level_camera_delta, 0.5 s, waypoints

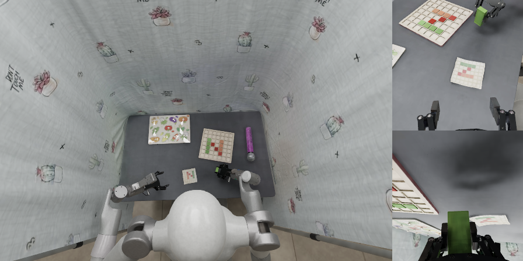R 123 1224 226, -57 77 30, -30 15 -94, 28. L -195 1126 157, 73 58 36, 45 0 -89, 71. Camera 1294, -1 93 37, 100 1 0

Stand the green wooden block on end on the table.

R513513504485520507472 L500500500500498500500
